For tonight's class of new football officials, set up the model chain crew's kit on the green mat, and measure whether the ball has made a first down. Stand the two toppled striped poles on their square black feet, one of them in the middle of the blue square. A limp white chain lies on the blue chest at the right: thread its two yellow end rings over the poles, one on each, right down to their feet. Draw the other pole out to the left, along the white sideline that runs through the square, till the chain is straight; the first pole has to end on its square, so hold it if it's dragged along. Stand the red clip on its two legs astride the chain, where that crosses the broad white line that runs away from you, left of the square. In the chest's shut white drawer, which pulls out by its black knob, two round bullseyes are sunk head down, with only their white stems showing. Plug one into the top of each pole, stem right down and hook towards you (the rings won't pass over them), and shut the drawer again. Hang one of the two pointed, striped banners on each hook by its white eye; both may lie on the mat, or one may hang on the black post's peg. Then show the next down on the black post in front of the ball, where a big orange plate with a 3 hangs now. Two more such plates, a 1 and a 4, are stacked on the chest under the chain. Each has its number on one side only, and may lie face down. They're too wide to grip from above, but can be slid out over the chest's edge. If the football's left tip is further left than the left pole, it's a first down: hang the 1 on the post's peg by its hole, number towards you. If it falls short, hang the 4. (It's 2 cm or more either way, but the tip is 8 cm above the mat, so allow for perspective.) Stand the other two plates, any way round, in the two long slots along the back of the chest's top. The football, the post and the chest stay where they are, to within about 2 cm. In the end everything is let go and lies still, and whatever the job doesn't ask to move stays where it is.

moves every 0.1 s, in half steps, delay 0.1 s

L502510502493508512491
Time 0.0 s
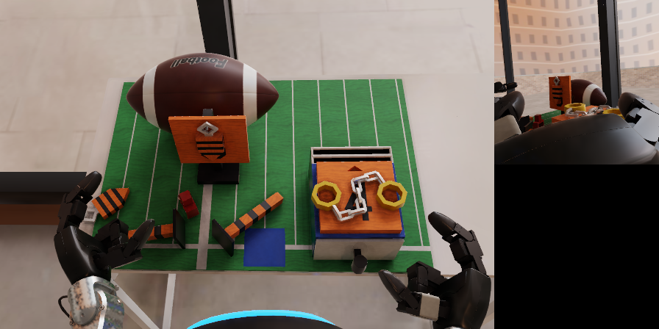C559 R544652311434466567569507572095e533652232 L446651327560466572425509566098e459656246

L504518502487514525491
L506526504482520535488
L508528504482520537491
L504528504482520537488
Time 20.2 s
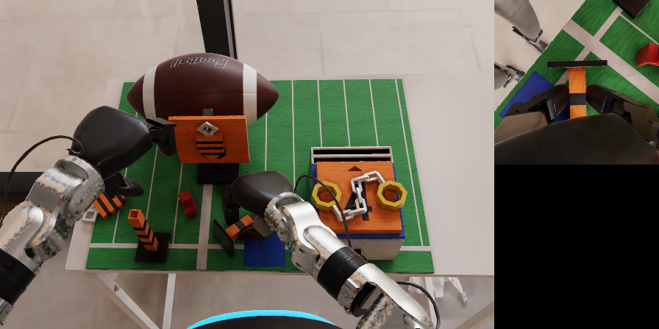C559 R485685331465590475440498580015e532643283 L457646336522597513559476577051e423618270

R498496502500500500489 L500500500500500500505
R498496502502500500489 L500500500500500500505
L500500500500500500505
L500500500500500500505
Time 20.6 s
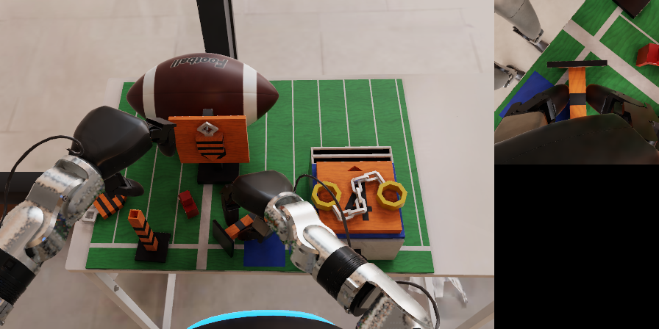C559 R485684331465590475440499580015e532643283 L457646336522597513559476577051e423618270

R498480500 L500500500500500500505
R498464500504498500490 L500500500500500500505
R498460500510496494490 L500500500500500500505
R504468500519496489490 L500500500500500500505
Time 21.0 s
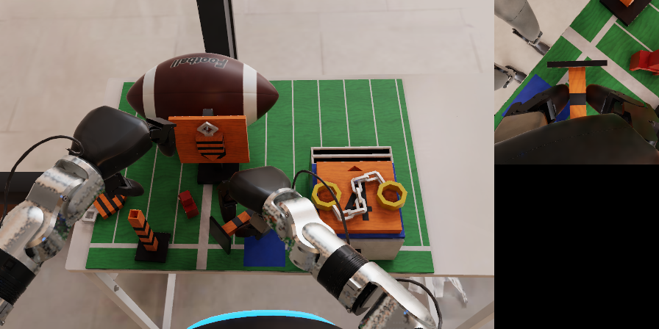C559 R484680331465590476439497579015e533643283 L457646336522597513559476577051e423618270

R504480496529492483490 L500500500500500500505
R504486494535490480490 L500500500500500500505
R502488494539488478490 L500500500500500500505
R502488494543488478490 L500500500500500500505
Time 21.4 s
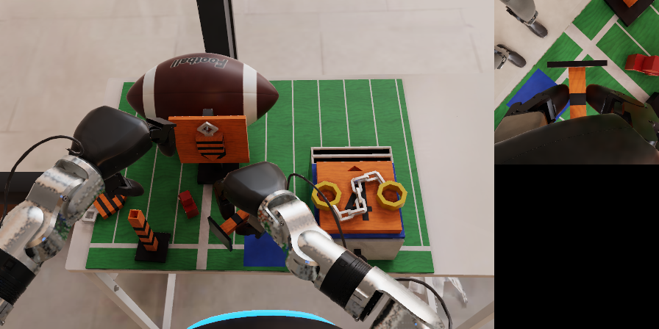C559 R484676330474596489435491575015e536644282 L457646336522597513559476577051e423618270

R504488492543488478490 L500500500500500500505
R506488492543488478490 L500500500500500500505
R506488492543486480490 L500500500500500500505
R508488492543486480490 L500500500500500500505
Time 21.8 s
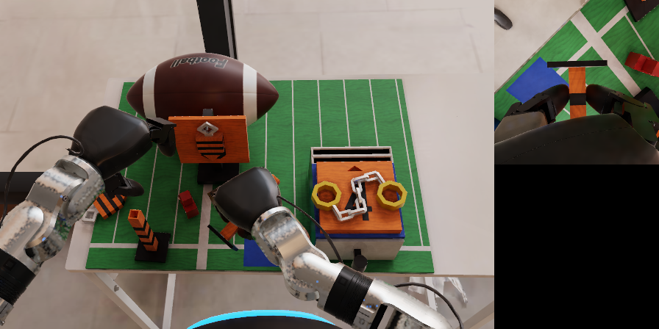C559 R485675328487598511427483566015e538645281 L457646336522597513559476577051e423618270

R508490490543484480490 L500500500500500500505
R508490490543484480490 L500500500500500500505
R508494490541484480490 L500500500500500500505
R508494492541482480490 L500500500500500500505
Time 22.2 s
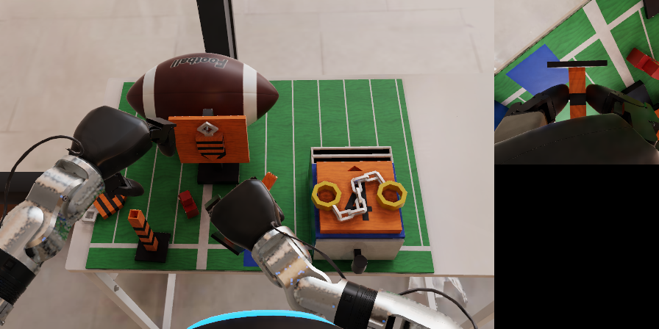C559 R486673327496594533419478554015e541645279 L457646336522597513559476577051e423618270

R510496494541482480490 L500500500500500500505
R510496492541482478490 L500500500500500500505
R512498495539482478490 L500500500500500500505
R512498495539482478490 L500500500500500500505
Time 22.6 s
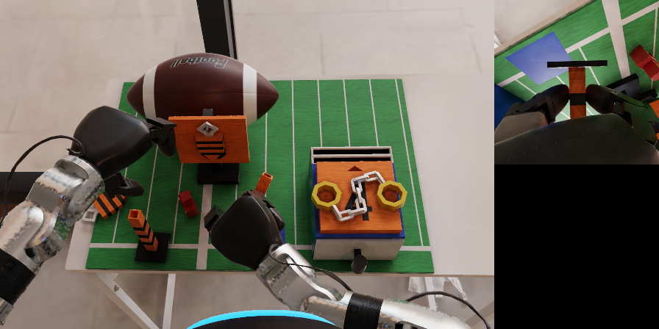C559 R487673325502584554411478539015e544645278 L457646336522597513559476577051e423618270

R514500495539482480490 L500500500500500500505
R518502497541482480490 L500500500500500500505
R518504497541482480490 L500500500500500500505
R520504499541482478490 L500500500500500500505
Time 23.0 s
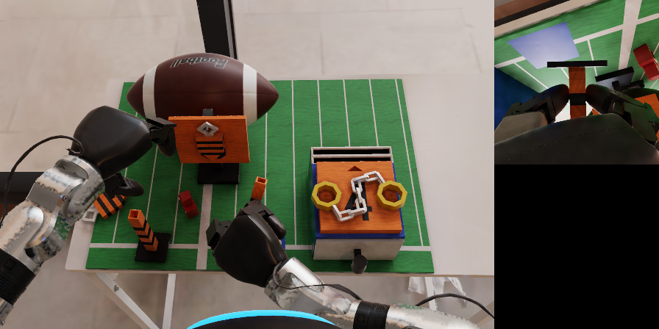C559 R489673324504572569405481525015e546645278 L457646336522597513559476577051e423618270

R520506499539484480490 L500500500500500500505
R520508499537484482490e506492508 L500500500500500500505
R516508497527488487490e501490514 L500500500500500500505
R518510497527488487490 L500500500500500500505
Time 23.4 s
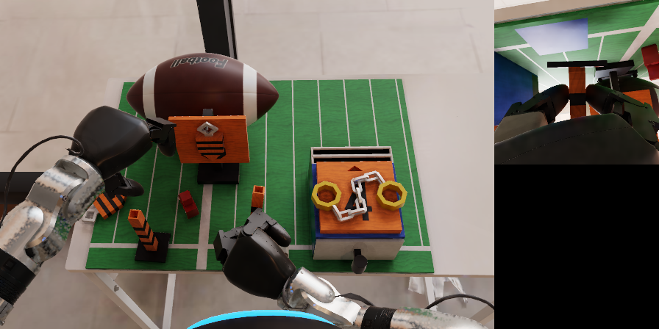C559 R491674324502552585401489509015e548644278 L457646336522597513559476577051e423618270

R520512495527488487490 L500500500500500500505
R518508501523492489490 L500500500500500500505
R512504499516492491490 L500500500500500500505
R512506499512496493490e495492512 L500500500500500500505
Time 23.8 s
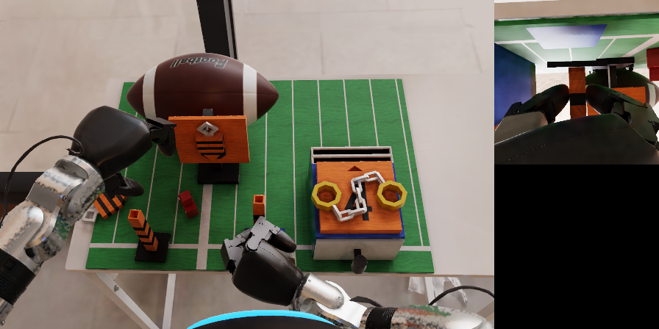C559 R493675324499540592400495501015e548644279 L457646336522597513559476577051e423618270

R510504496510496496490e495494512 L500500500500500500505
R512506499 L500500500500500500505
R510506500 L500500500500500500505
R508502502 L500500500500500500505
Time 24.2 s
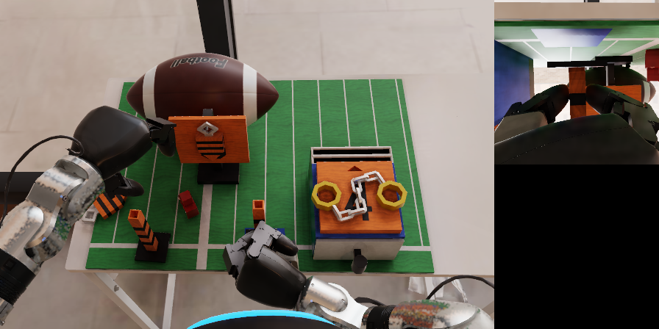C559 R494675323496536593400497497015e547643280 L457646336522597513559476577051e423618270

R506502502 L500500500500500500505
R506502502 L500500500500500500505
R506502502 L500500500500500500505
R504502500 L500500500500500500505
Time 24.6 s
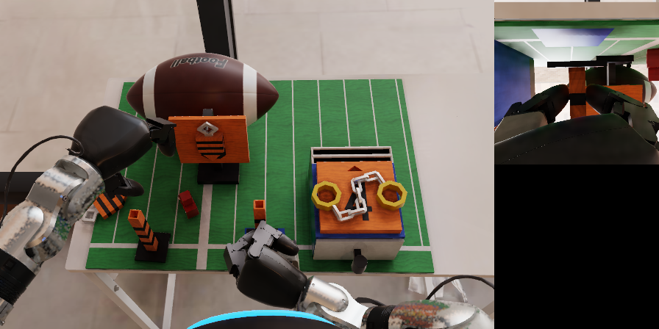C559 R494676323496535594400497497015e547643280 L457646336522597513559476577051e423618270

L500500500500500500505
L500500500500500500505
L500500500500500500505
L500500500500500500505
R502510502 L500500500500500500505
R502516504 L500500500500500500505
R504520506 L500500500500500500505
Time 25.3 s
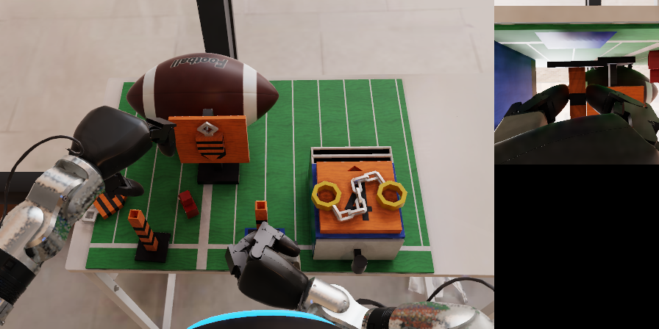C559 R495677323497535594400497498015e547643280 L457646336522597513559476577051e423618270

R502516504 L500500500500500500505
R502516504e482504503 L500500500500500500505
R502516504e482502505 L500500500500500500505
R500516502 L500500500500500500505
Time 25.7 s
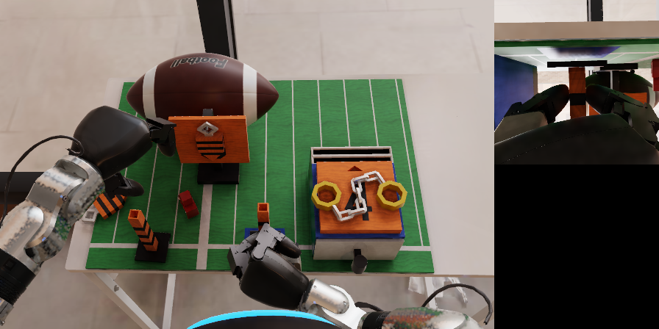C559 R495680324497535594400497498015e544645279 L457646336522597513559476577051e423618270

R502514502 L500500500500500500505
R502508502 L500500500500500500505
R500504498 L500500500500500500505
R500504498 L500500500500500500505
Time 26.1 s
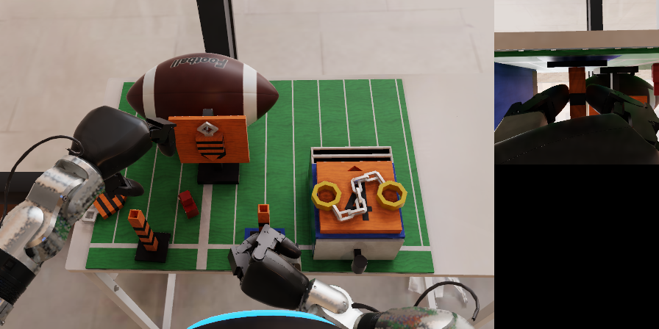C559 R495681325497535594400497498015e542645279 L457646336522597513559476577051e423618270

R498504498 L500500500500500500505
R498504498 L500500500500500500505
R500504498 L500500500500500500505
R500504498 L500500500500500500505
L500500500500500500505
L500500500500500500505
L500500500500500500505
L500500500500500500505
L500500500500500500505
L500500500500500500505
L500500500500500500505
R500502498498498500533 L500500500500500500505
R500502498500498500533 L500500500500500500505
R498502498500500500526 L500500500500500500505
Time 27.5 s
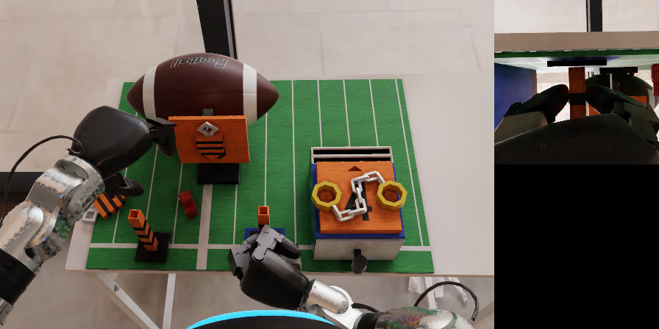C559 R495682324497535593400497497020e542645279 L457646336522597513559476577051e423618270

R500492504504502502517 L500500500500500500505
R500492506504502502512 L500500500500500500505
R498494504502500502508 L500500500500500500505
R500494504502500500507 L500500500500500500505
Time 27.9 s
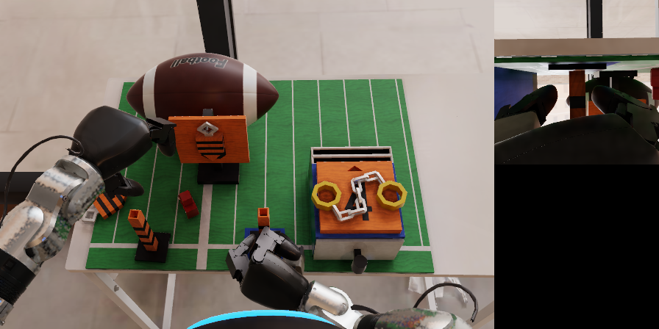C559 R495682324497536593400497498036e542646278 L457646336522597513559476577051e423618270

R500496502502500500505 L500500500500500500505
R498496502500500500505 L500500500500500500505
L500500500500500500505
R501482476 L500500500500500500505
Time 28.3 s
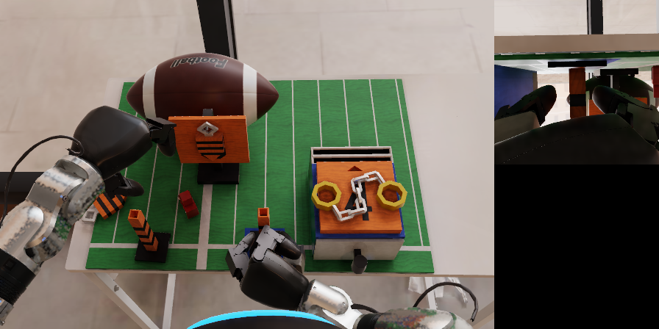C559 R495682324497535594400497498038e543645279 L457646336522597513559476577051e423618270

R504466452498500502500 L500500500500500500505
R509458438494500510505 L500500500500500500505
R509462438485502517505 L500500500500500500505
R524470453479508523506e532478505 L500502500500500500505
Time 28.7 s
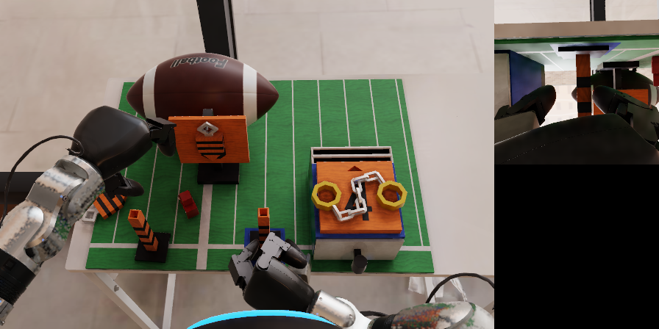C559 R497677318499538592400495501039e548642280 L457646336522597513559476577051e423618270

R532472461475512529506e530480501 L500500500500500500505
R539476470473518531506 L500500500500500500505
R547478476471524531506 L500500500500500500505
R545474480473524531507 L500500500500500500505
